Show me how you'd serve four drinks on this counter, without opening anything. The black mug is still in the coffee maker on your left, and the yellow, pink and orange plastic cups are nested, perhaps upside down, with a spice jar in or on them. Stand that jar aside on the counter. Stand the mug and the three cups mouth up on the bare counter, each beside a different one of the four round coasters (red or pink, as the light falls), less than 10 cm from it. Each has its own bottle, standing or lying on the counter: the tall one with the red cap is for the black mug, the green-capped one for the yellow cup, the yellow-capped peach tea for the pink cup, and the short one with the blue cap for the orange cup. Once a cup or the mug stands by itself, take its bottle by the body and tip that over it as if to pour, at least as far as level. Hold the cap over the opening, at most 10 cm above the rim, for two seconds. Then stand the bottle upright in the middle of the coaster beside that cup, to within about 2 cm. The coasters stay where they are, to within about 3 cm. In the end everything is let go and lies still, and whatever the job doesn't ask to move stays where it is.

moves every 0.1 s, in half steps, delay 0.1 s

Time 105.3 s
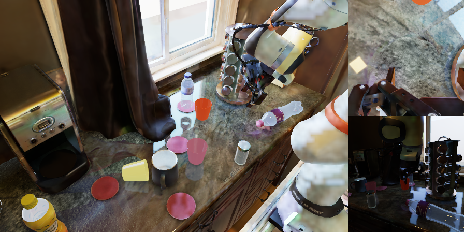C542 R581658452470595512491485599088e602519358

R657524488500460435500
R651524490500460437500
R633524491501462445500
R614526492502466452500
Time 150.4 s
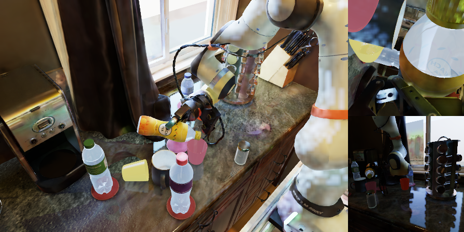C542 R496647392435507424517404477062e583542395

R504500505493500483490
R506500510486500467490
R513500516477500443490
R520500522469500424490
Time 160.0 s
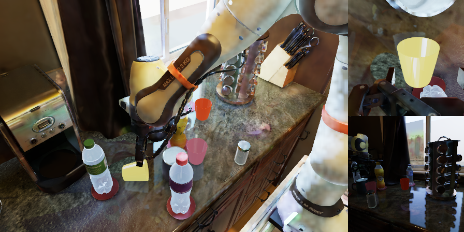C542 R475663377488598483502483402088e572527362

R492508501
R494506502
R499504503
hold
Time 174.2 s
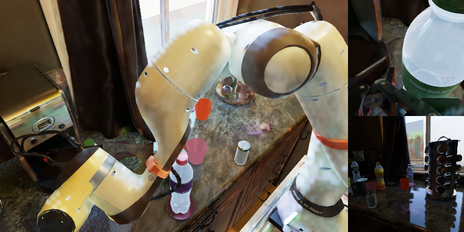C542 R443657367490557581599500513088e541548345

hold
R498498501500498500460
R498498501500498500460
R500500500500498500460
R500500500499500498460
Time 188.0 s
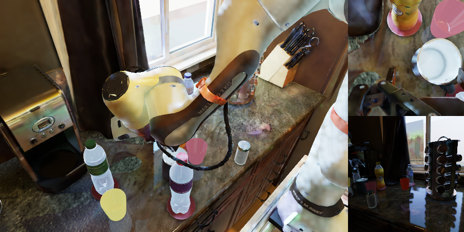C542 R495649381523591535584500445088e579522350

hold
hold
R496498502
R496498502
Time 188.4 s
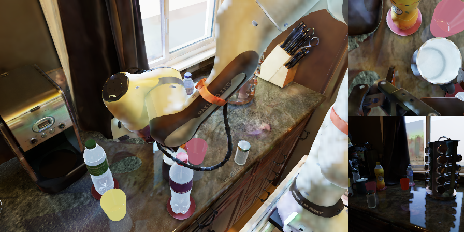C542 R495649381524591535584499445088e578522350

R496498502
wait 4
R502518510500502500460
R506538519501504502460
R508562529501504502460
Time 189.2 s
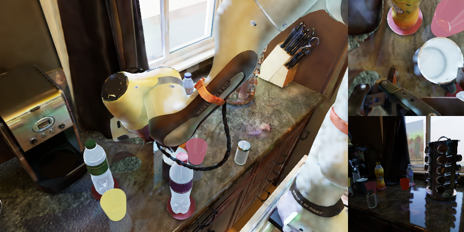C542 R495650381524591535584499445081e577523351

R513578538503504501464
R516576534503504501474
R518566527505502502483
R515546520505502502493
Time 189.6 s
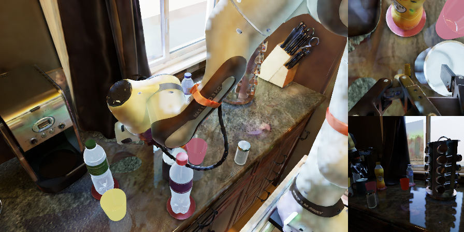C542 R496660385525591533583497444044e573525355

R512530514506502504500
R510514509506502504500
R507506508506502504500
R507502508508502503500
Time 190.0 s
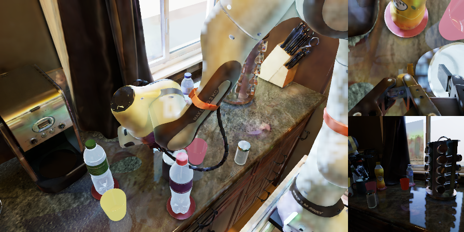C542 R497665387525591532583497444040e570527358

R507502506508502503500
R509502505508502503500
R509502505506502504500
R508502503506500504500
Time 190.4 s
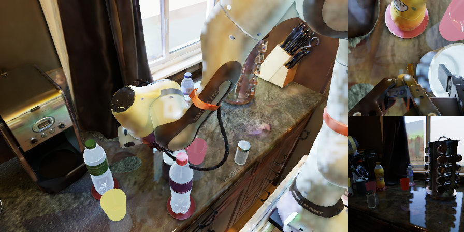C542 R497665387525591533583498444040e570527358

R507500501
R504496500
R502494499
R500492500
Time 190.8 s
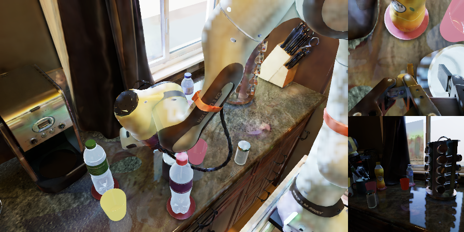C542 R497666387524591534583500444040e570527357

R501492502
R503496501
hold
hold
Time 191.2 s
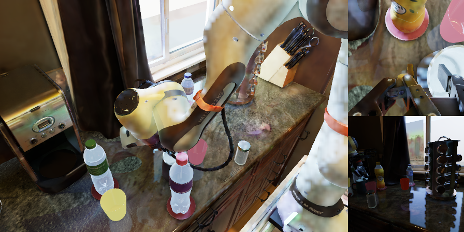C542 R498665387523591535583501444040e571526357

hold
hold
hold
R498500501499500498460
R498500501499500498460
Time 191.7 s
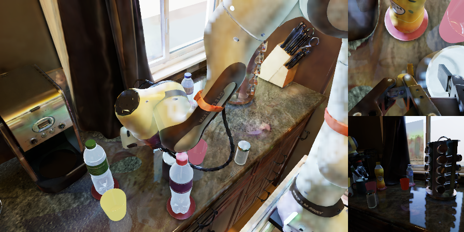C542 R498665387523591535583501444039e571526357

R498500501499500498462
R498500501499500498472
R498500501499500498481
R498500501499500498491
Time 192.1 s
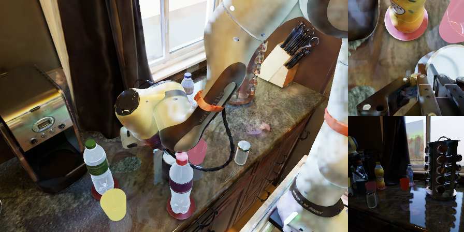C542 R498665387523591535583501444008e571526357

R498500501499500498493
R498500501499500498493
R495480498497500499493
R491460495
R474448485
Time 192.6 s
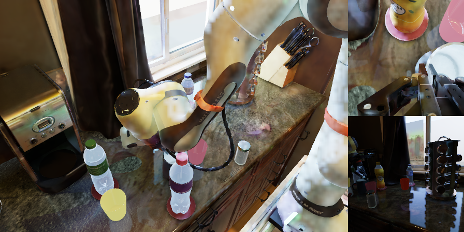C542 R497664387523591535583500444007e571526356

R460438475
R451458466499496498493
R450484462
R463514468
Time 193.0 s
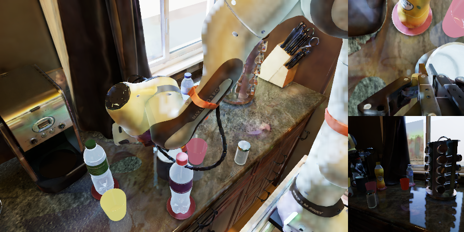C542 R492659385522591535583501445007e571526356

R472536475
R484538487
R488532496
R487516501
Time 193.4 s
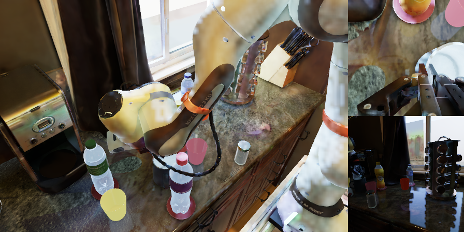C542 R489664381524591533584498446007e567528357

R488502503
R490502502
R492502501
R492502501
R492502501
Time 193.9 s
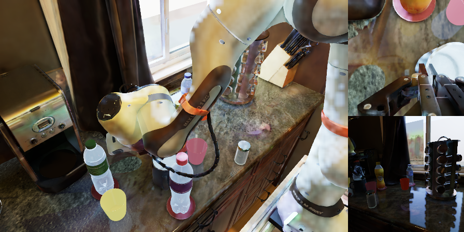C542 R489665381524591534584498446007e566529358

R492502501
R496502500
R497502499
hold
